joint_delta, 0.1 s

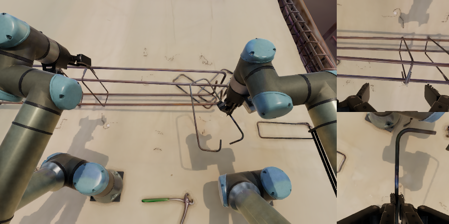R joints 99 -122 114 -83 -91 -16, 246 -182 310, 1 -1 -100, -42 91 -1, 7. L joints 73 -126 112 -104 -83 -16, 379 408 418, 48 -1 -88, -2 100 -2, 87. Camera -125 33 956, 49 3 -87, 2 -100 -2

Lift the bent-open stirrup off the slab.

R611530598375495631493
